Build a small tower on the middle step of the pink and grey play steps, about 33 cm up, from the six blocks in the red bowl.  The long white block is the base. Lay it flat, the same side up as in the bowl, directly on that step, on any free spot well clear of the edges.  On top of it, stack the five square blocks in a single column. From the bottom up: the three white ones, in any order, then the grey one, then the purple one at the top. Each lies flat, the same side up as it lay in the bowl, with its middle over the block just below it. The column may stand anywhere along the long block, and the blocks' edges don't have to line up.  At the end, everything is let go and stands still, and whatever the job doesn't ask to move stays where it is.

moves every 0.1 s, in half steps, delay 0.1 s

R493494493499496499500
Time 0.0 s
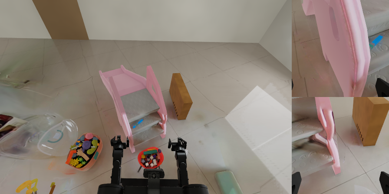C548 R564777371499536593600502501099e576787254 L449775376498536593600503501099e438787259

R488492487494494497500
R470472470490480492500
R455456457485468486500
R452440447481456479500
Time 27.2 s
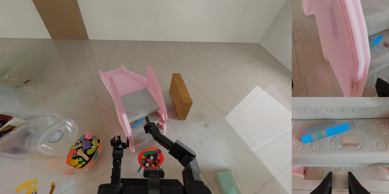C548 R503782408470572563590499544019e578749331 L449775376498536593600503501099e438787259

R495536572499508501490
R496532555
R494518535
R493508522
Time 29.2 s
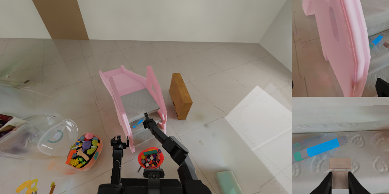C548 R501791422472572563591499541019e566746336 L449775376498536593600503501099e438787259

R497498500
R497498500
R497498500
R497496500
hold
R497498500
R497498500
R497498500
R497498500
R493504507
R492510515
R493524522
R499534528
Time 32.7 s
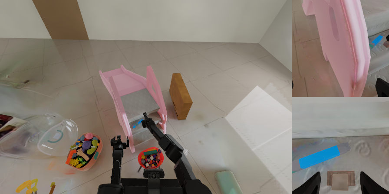C548 R498798428471572563591500541049e558743338 L449775376498536593600503501099e438787259

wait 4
R505494493
R508486488
R510462472
R525450459
R521436427504484499500
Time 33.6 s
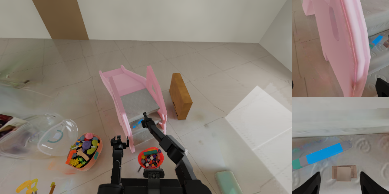C548 R499794424472573562592501540049e563745337 L449775376498536593600503501099e438787259

R506424403506470500500
R497422387508452503500
R492432375506436503500
R499446380503434500493
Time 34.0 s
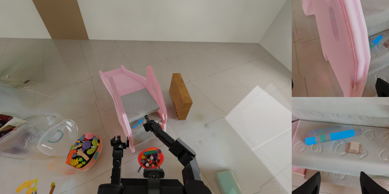C548 R501780406457572554579501561049e581748331 L449775376498536593600503501099e438787259

R505452393503436497493
R507456400502436496491
R509448411504436499495e550466495
R513454413504438499494e538468498
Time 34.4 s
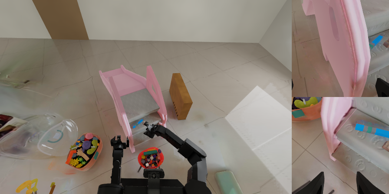C548 R499771383436572527540502592039e596742328 L449775376498536593600503501099e438787259

R513462413501442499500
R515474406503440497500
R511484399503438497500
R512504379499440496500
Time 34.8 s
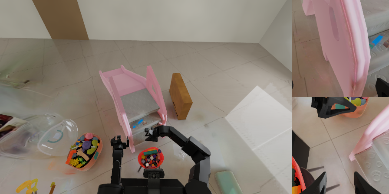C548 R500762363429570496494500600034e601737329 L449775376498536593600503501099e438787259

R512510368500442494500
R511506366502460496500
R508504369501476499500e524526470
R511512372500486500500e528542456
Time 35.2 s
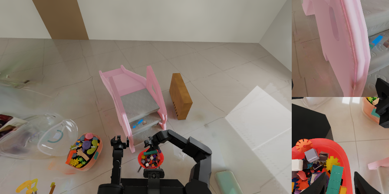C548 R500762339436572474462499593034e602736329 L449775376498536593600503501099e438787259

R509522382496494501500
R511528423
R511538452
R510538478
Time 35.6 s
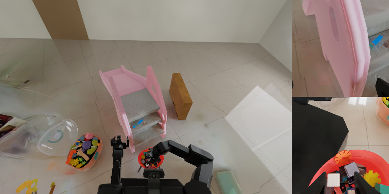C548 R501767321436571471458500591034e605743322 L449775376498536593600503501099e438787259

R511530488
R510518496
R511512498
R510512496
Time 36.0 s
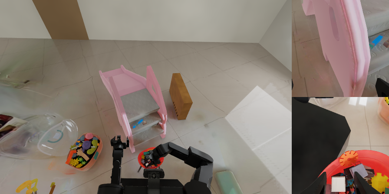C548 R500770319436571470458500591034e605746320 L449775376498536593600503501099e438787259

R510512496
R511512498
R511510498
R510510499
R510510499
R511516498
R513522499
R514522501499500496500
R514524504
R512526505
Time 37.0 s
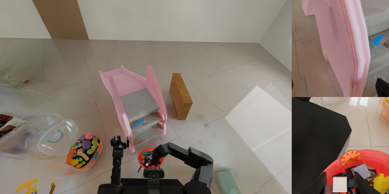C548 R501771319436571470457499590034e605747319 L449775376498536593600503501099e438787259

R513526502
R511528501
R511528501
R511524501
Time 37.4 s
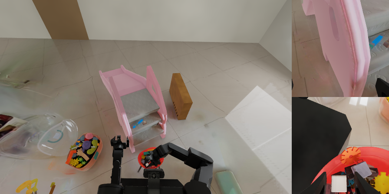C548 R501774319436571470457499590034e605747319 L449775376498536593600503501099e438787259

R510522499
R510522499
R510520499
R508516500
